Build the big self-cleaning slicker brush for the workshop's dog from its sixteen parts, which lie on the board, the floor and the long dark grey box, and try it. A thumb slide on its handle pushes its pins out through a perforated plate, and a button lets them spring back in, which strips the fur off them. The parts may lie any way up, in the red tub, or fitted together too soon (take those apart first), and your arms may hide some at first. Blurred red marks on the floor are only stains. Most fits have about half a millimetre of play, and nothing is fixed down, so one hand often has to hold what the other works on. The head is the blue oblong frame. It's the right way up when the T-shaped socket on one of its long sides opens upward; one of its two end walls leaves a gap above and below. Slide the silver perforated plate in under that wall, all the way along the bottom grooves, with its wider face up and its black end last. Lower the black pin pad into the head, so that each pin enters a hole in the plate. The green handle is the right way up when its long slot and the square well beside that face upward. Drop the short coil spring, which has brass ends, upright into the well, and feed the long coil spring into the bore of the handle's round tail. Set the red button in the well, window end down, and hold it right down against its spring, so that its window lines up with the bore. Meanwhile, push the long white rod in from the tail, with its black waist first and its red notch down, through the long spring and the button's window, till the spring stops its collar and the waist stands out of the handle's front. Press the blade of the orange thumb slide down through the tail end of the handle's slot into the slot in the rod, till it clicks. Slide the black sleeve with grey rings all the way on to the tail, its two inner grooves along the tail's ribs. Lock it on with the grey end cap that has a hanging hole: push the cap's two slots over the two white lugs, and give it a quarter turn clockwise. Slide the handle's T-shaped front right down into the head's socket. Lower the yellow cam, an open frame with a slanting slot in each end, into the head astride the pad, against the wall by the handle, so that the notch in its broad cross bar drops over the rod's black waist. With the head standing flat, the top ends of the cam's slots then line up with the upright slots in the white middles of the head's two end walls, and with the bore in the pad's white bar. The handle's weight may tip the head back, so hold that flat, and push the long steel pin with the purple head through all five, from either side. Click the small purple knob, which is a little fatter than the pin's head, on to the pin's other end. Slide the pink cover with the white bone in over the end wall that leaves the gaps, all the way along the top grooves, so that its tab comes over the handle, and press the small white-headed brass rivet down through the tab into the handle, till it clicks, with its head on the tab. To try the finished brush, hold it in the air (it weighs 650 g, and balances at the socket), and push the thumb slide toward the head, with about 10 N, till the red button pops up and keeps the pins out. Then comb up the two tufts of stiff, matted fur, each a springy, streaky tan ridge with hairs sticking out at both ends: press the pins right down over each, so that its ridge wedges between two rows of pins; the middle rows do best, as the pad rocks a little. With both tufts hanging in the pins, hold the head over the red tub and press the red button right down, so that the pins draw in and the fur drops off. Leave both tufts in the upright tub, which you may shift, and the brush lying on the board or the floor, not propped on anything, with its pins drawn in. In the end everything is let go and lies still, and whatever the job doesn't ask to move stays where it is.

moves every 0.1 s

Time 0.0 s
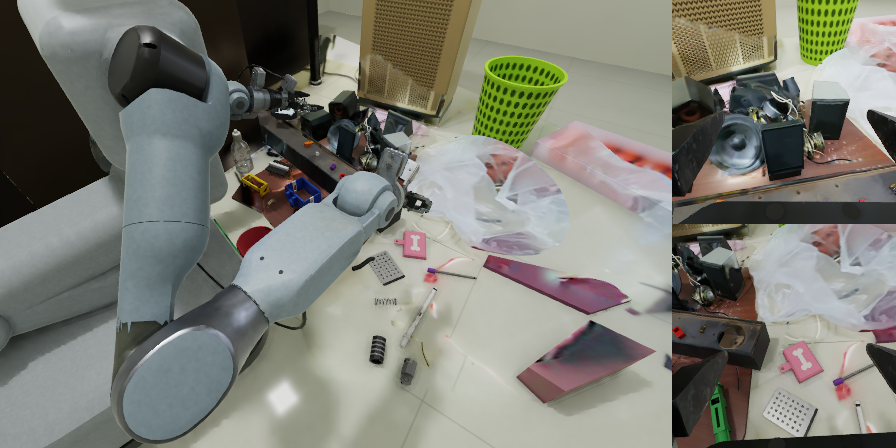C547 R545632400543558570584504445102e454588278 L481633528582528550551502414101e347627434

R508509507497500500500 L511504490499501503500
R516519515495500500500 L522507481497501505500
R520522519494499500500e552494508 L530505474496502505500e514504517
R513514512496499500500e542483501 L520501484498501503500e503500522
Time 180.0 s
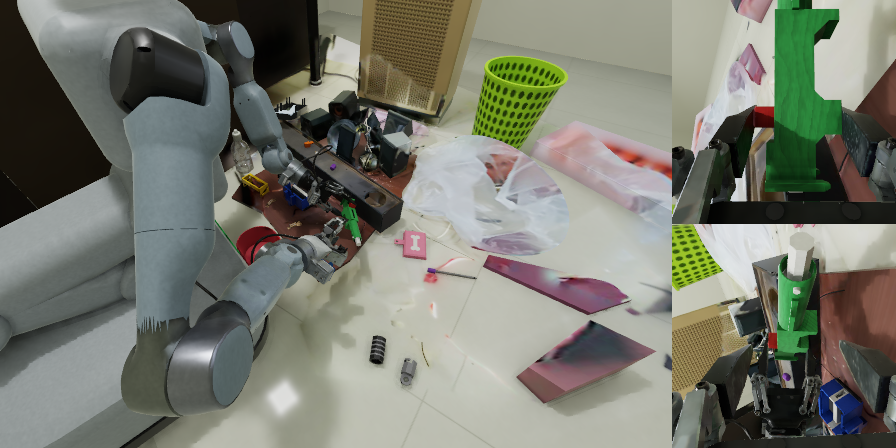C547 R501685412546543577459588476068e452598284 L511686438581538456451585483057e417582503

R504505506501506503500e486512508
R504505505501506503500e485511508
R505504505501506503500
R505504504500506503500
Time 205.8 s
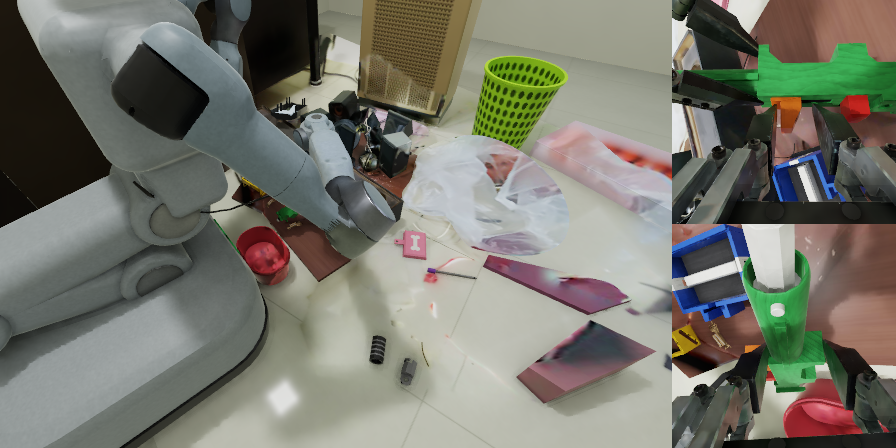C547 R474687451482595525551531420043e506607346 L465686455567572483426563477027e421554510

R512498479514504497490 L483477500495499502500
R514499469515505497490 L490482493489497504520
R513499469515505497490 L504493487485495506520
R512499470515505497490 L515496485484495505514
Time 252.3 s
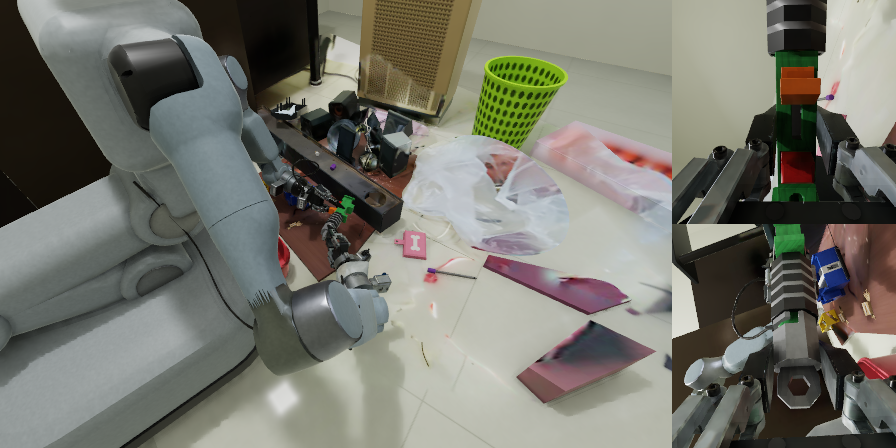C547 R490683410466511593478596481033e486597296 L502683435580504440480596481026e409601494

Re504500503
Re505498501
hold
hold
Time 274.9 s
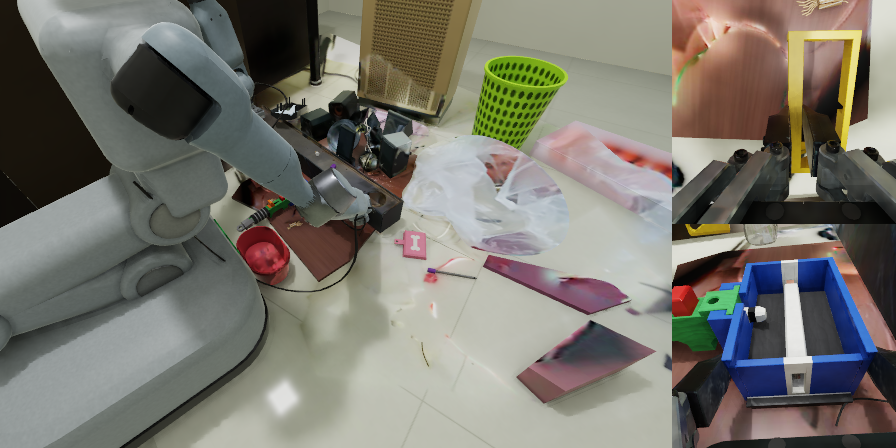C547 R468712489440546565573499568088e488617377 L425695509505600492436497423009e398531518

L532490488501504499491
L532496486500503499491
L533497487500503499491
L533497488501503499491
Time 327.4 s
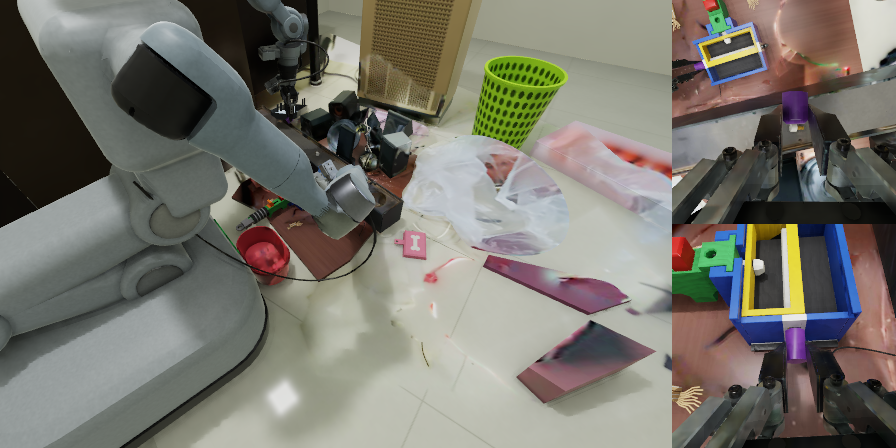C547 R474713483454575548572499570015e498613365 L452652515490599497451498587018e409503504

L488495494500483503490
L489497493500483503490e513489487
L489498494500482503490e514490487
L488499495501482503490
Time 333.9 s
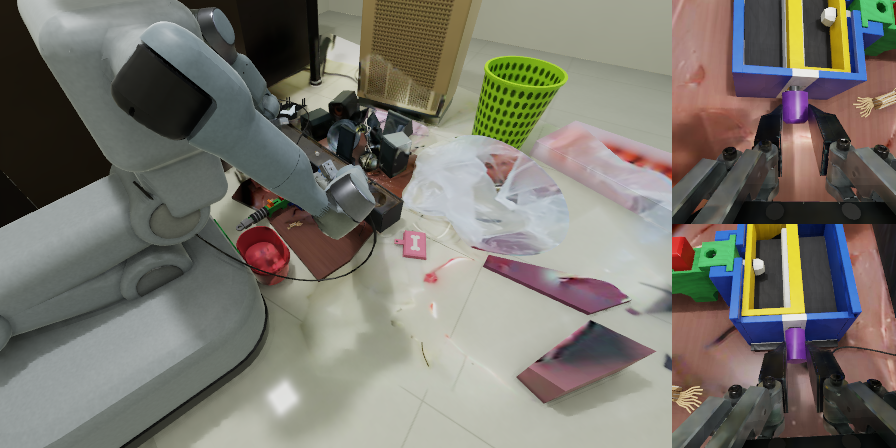C547 R474713483454575548572499570015e498613365 L452715506524580445428476435018e401575513

L505499496
L506499495
L504499497e497500501
L504499497e496500501
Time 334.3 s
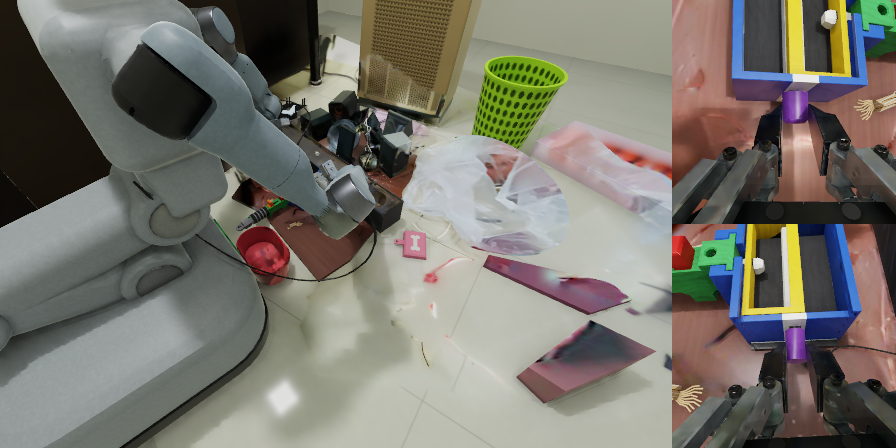C547 R474713482454575548572499569015e498613365 L452715505523580445428477435018e401575513

L504499497
L503499497
L503498497
L503498497
L503499497
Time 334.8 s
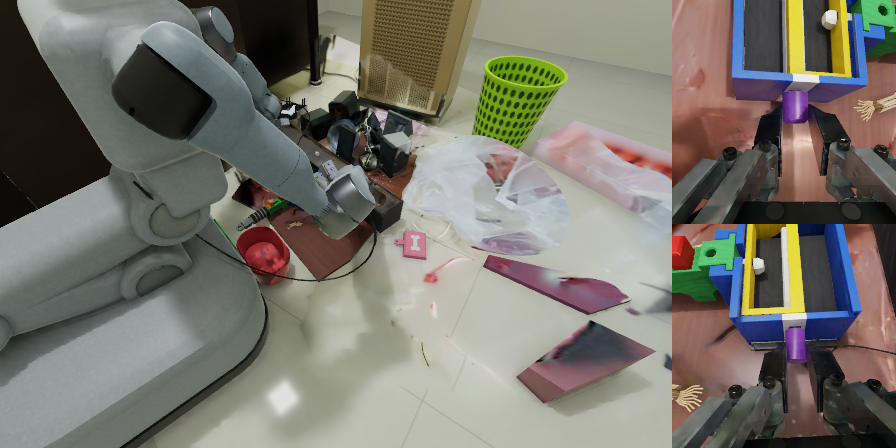C547 R474713482454575548572499569015e498613365 L453715505524580445428477435018e400575513

L503499497
L503499497
L504499497
L504499497
L503499498
L503499498
L502499498
L502499498
L502499498
L502499498
L502499498
L502499498
L502499499
L502499499
L502499499
L502499499
L501500500
L499501501
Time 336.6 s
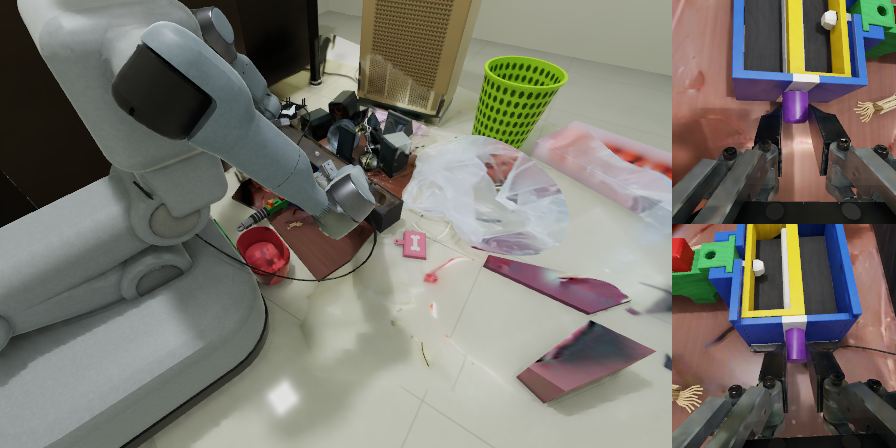C547 R474713482454575548572499569015e498613365 L453715505524580445428476435018e400575513

L500501501
hold
hold
hold
R500500500500500500522
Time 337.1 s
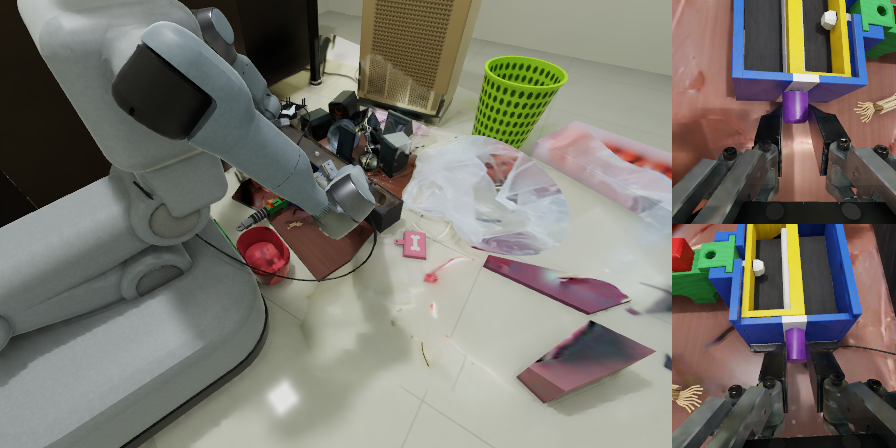C547 R474713483454575548572499569016e498613365 L453715505524580445428476435018e400576513

R500500500500500500522
R500500500500500500518
R502501499500500500505 L496501503
R502501499 L497501503
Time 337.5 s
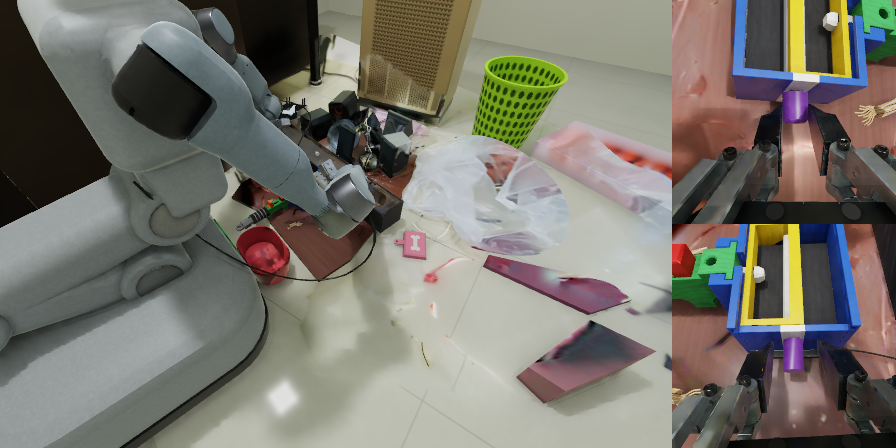C547 R473712483454574549572499570035e499613365 L454715505524580444428477435018e400576513

R502501498 L497501502
R502502498 L497500502
R502502499 L497500502
R502502498 L497500502
R501501499 L497501502
L497501502
R501501499 L497501502
R501501499 L497500502
R501501499 L497500502
R501501499 L498501502
L498501502
L498500502
L498500502
L498500501
L498500501
L498500502
L497501502
L497501502
L497501502
L498500502
L498500502
L498500501
R509487490 L498500501
R517475481499501500500 L498500502
R521476477500505499540 L498501502
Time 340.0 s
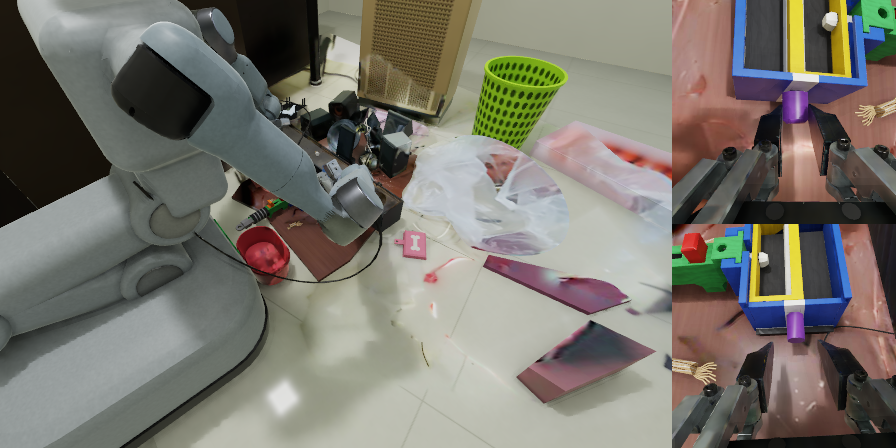C547 R478709477455576548573500569035e502611360 L454715505524580444428477435018e400576513

R516480478501507499540 L497501502
R512486472501508501540 L497501502
R506491483501505501529 L498500501
R510494484500505500518 L498500501
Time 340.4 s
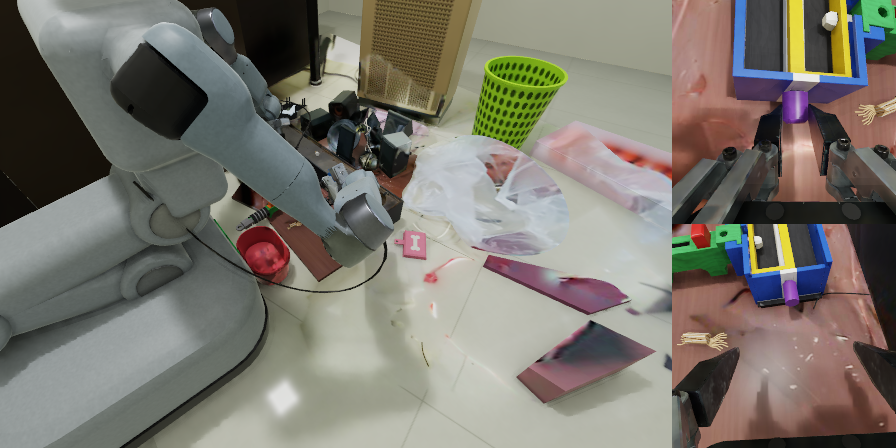C547 R486704467461576553580499560090e505608344 L453715505524580444428477435018e400576513

R516492482501508500508 L498500501
R524494474500510500500 L498501502
R513496483500506500500 L498501502
R514496486500505500500e495499481 L497500502
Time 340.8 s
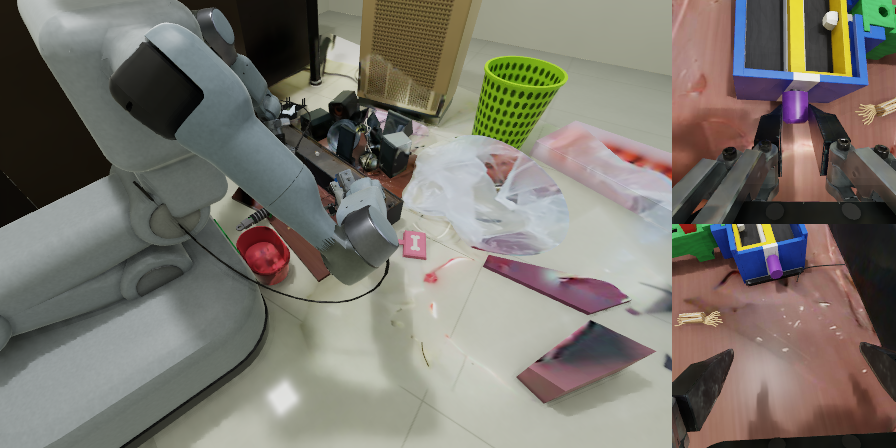C547 R493703459467576556586499551095e505606334 L453715505524580445428477435018e400576513

R521495483500508501500e494498478 L498500501
R529498477500510500500 L498500501
R517498486500506500500 L498500502
R516498488500506500500 L498500502
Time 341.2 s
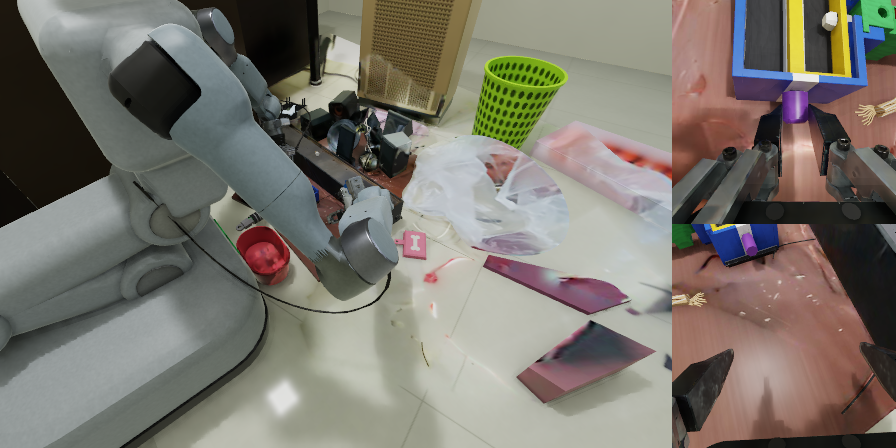C547 R503702451474576559591500541095e503604326 L453715505524580444428477435018e400576513

R523497486501508500500 L498500502
R531500479500509500500 L498501502
R519500487500506500500 L498501502
R520501489500506500500 L498500501
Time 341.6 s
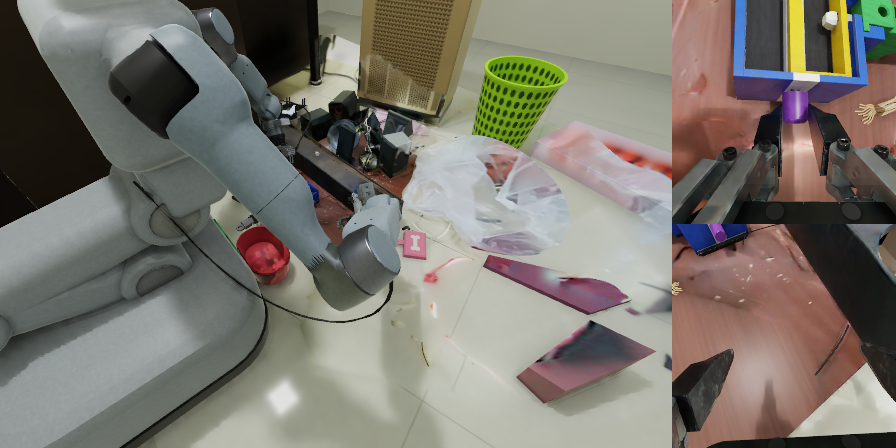C547 R513702444480576562595500531095e503601320 L453715505524580445428477435018e400576513

R525501487500508500500 L498500501
R534502482499509499500 L498500501
R522501488500506500500 L498501501
R522502490500506500500 L498501501
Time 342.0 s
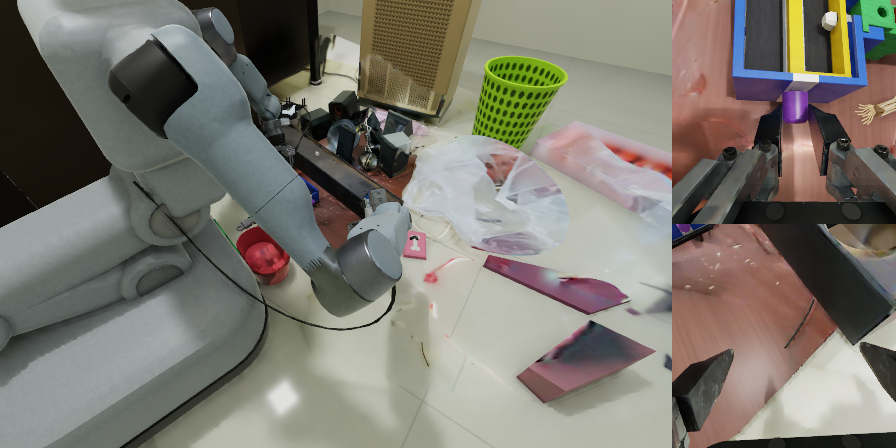C547 R524702439487577563598500521095e502600317 L453715505524580444428477435018e400576513

R528504488500507500500 L498501501
R536505485500509499500 L498501501
R524503490500506500500e495503497 L498501501
R522504491500506500500e495504499
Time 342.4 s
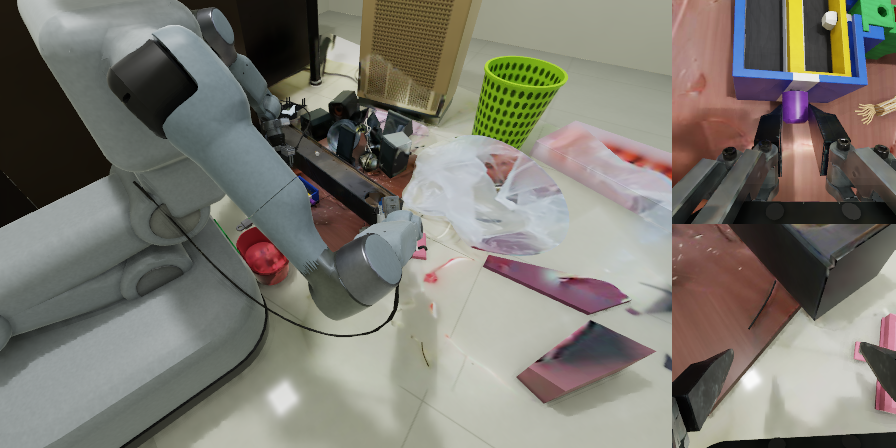C547 R535704433493577563599500511095e501600316 L453715505524580445428477435018e400576513

R529505492500508500500
R534506489499508500500
R523503494500505500500
R524502497501505500500
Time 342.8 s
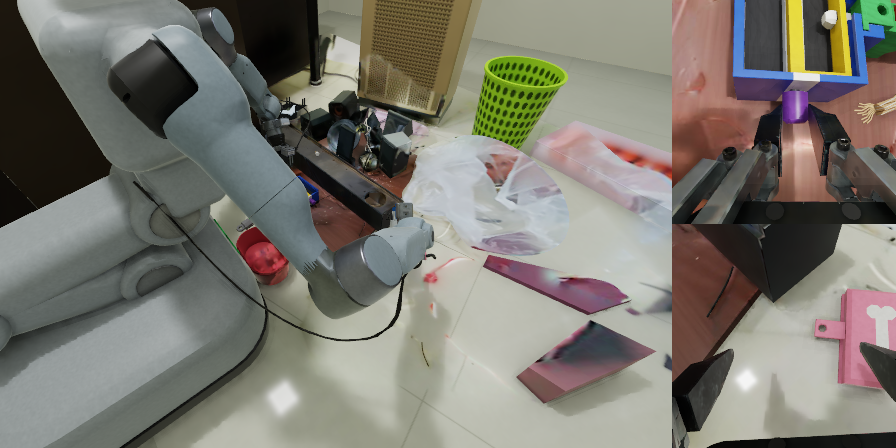C547 R546707429499578563600500501095e501601317 L453715505524580445428477435018e400576513

R529505497501507500500
R535506495500508499500
R525504497500505499500
R520503500500504500500
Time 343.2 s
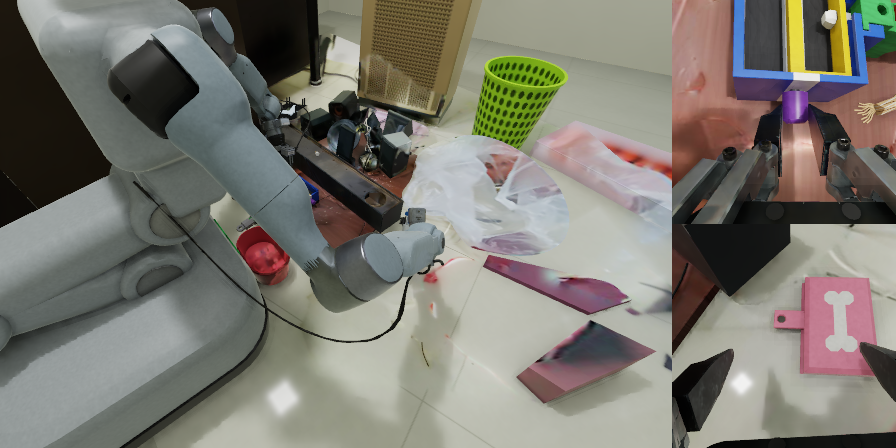C547 R556709426505578562600499493095e502602319 L453715505524580445428477435018e400576513

R519503501501504500500
R519502501501504500500
R515502500
R512501501500502500500
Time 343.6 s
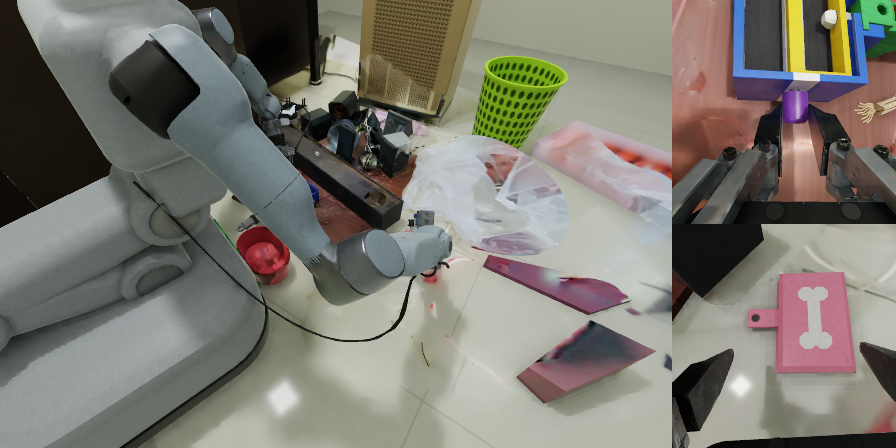C547 R564711425507578562599500488095e503603323 L453715505524580445428477435018e400576513

R510501502
R508501502501502499500
R508500502
R506501501500501500500
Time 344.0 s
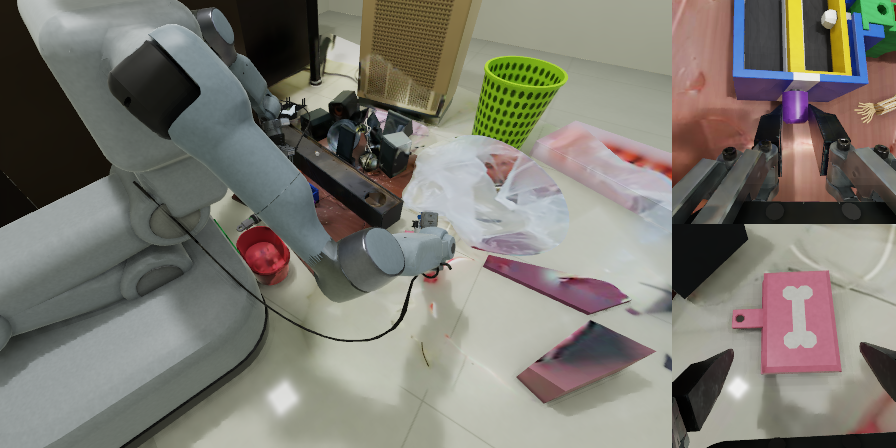C547 R567711424509578562599499486095e503603324 L453715505524580445428477435018e400576513

R507501502
R505499503501501500500
R502499503
R499499503
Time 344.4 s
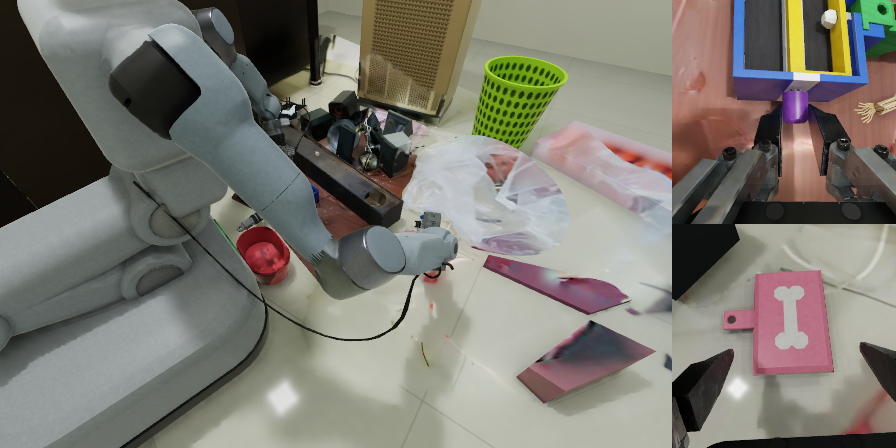C547 R569712424510578562599499485095e503604325 L453715505524580445428477435018e400576513

R499500503
R499500503
R499499503
R499499503
R499499503
R499499503
R499499503
R499499503
R499499503
R499499502
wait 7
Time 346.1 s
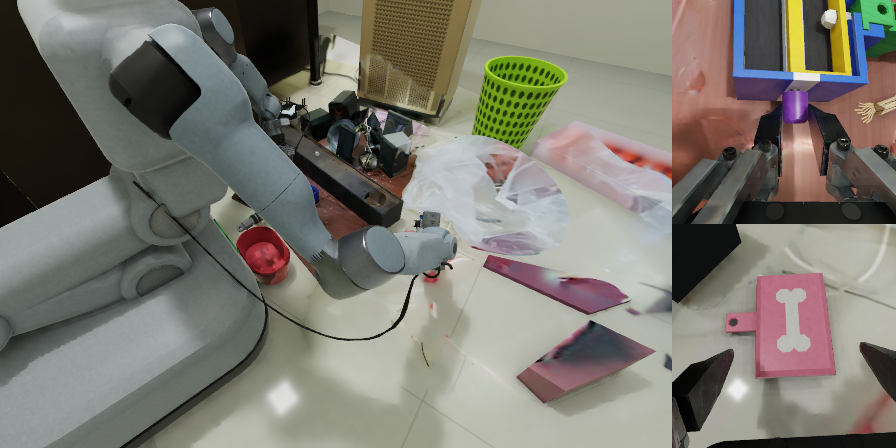C547 R568712425510578562599499485095e503604326 L453715505524580445428477435018e400576513

R501509502
R501515505
R501517504
R502513503
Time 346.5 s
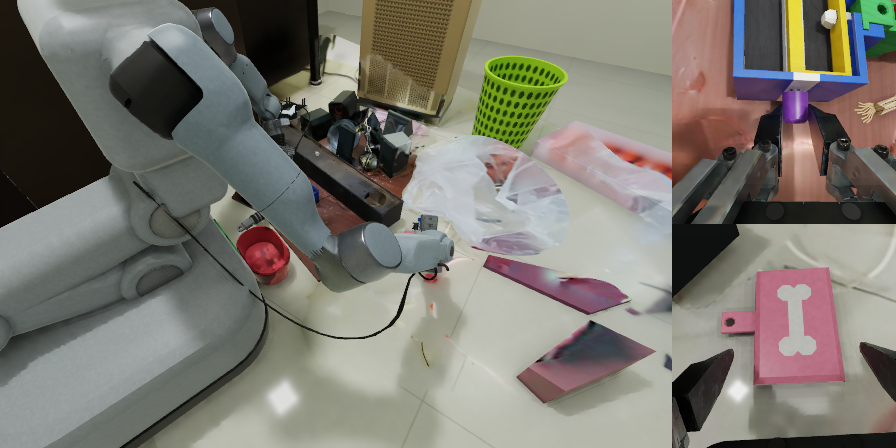C547 R568717427510577562599500485095e503606330 L453715505524580445428477435018e400576513

R503509501
R502507502
R502506503
R501506504
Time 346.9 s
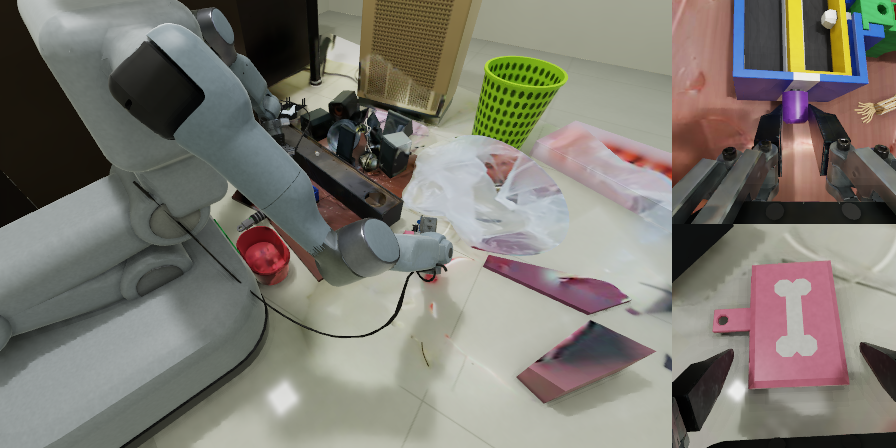C547 R569719427510578562599500484095e502608334 L453715505524580445428477435018e400576513

R502506504
R502506504
R502504503
R502502501
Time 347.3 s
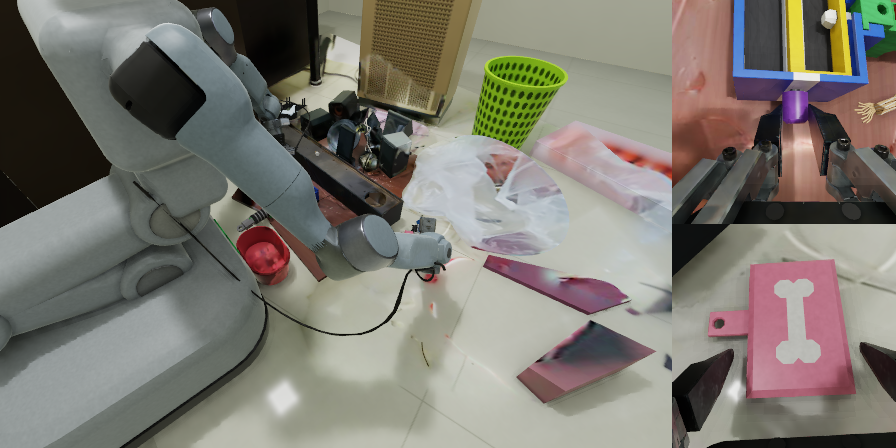C547 R569722429510578562599500484095e502609337 L453715505524580445428477435018e400576513

hold
hold
hold
R500499501500500500460
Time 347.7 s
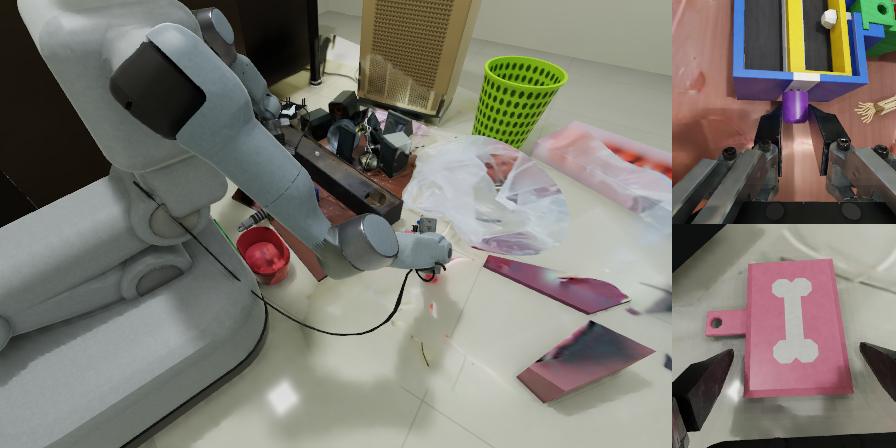C547 R569722429510578562599500485089e502609338 L453715505524580445428477435018e400576513

R500500500500500501460
R500500500500500501460
R501500500500500500460
R500500500500500500460
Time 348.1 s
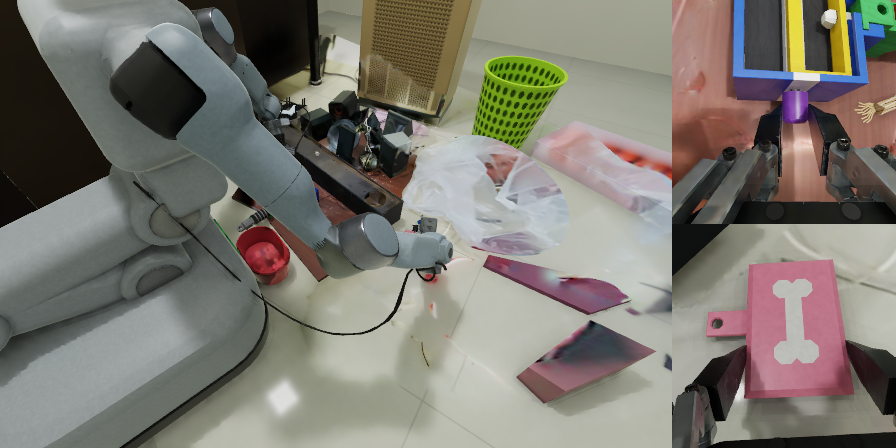C547 R569722429509578562599500485075e503608338 L453715505524580445428477435018e400576513

R500500500500500500460
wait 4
R500491500
R500482500
R499465500501498500490
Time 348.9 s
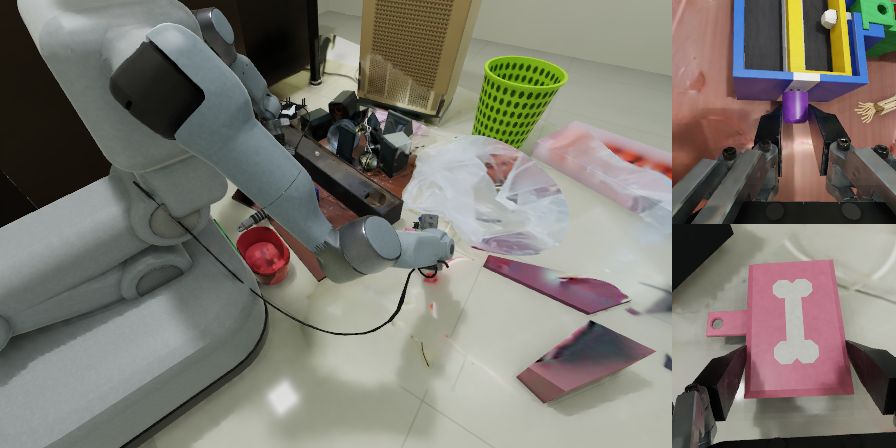C547 R569719429509578562599500485075e503607335 L453715505524580445428477435018e400576513

R497453502501496500490
R492445506501491500490
R487443509502486500490
R482447512502483500490
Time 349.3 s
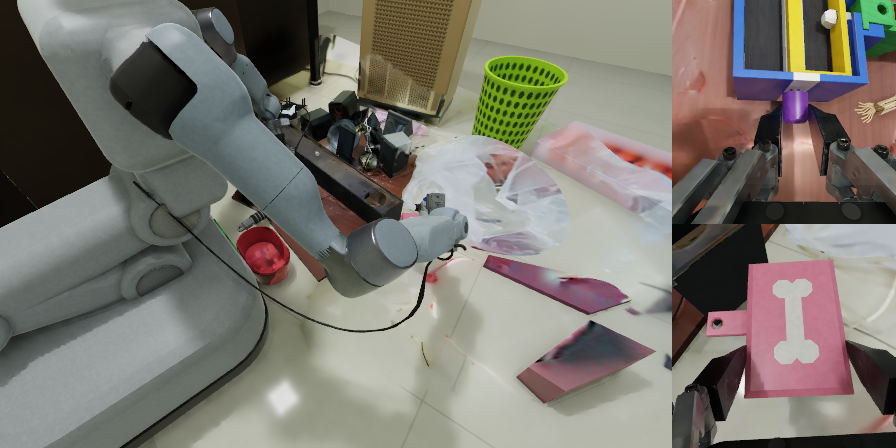C547 R565696431499577564600501500075e507598323 L453715505524580445428477435018e400576513

R477453512501482500490
R472467515501484499490
R472478515500486499490
R472486512500487500490
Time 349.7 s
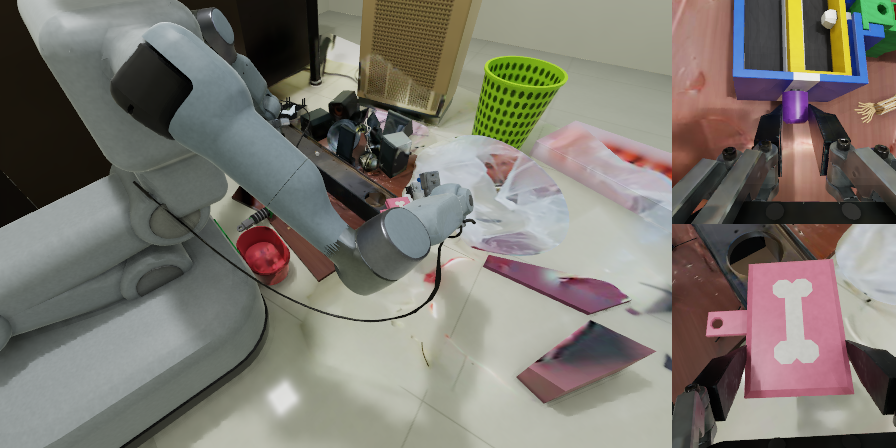C547 R553685437485577562597501522075e511593322 L453715505524580445428477435018e400576513

R473490513501489500490e500502504
R469495514500489499490e498506505
R464497517501488500490
R477498512501493501490
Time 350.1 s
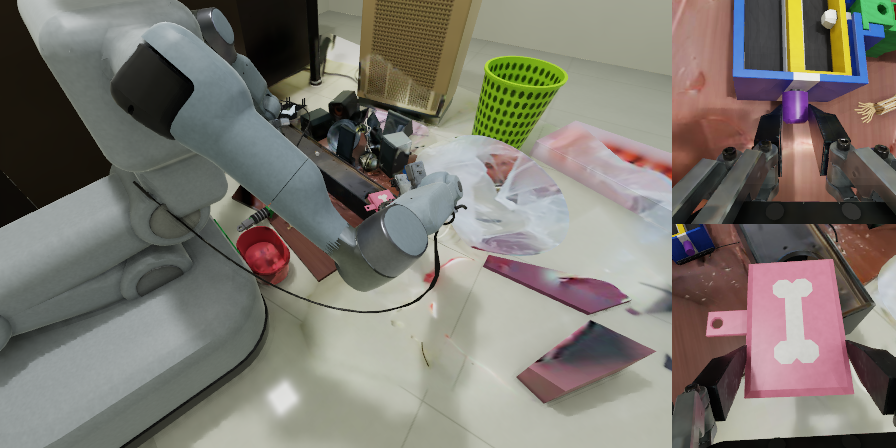C547 R541683443476577559593501537075e511595324 L453715505524580445428477435018e400576513

R480502510500494500490
R474504512500492499490
R465505516501491500490
R477503510501494500490
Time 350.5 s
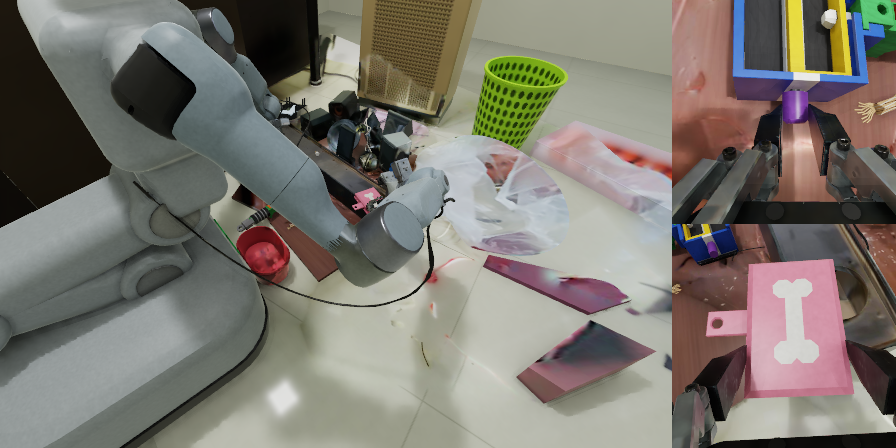C547 R530685447470577557589500546075e511596328 L453715505524580445428477435018e400576513

R479505509500495500490
R474509511500493499490
R465510516500492500490
R479506511500495500490
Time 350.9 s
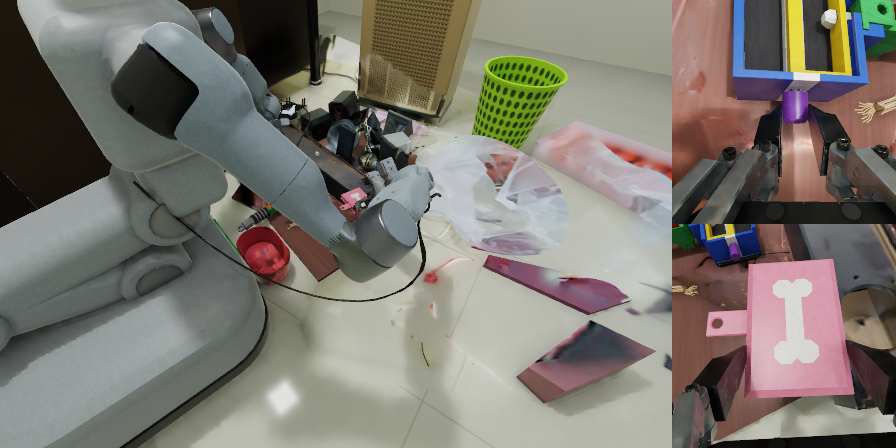C547 R519688452466577554584500554075e510599331 L453715505524580445428477435018e400576513

R481508510500496499490
R477512511500495499490
R468515513500493500490
R480511507500496500490
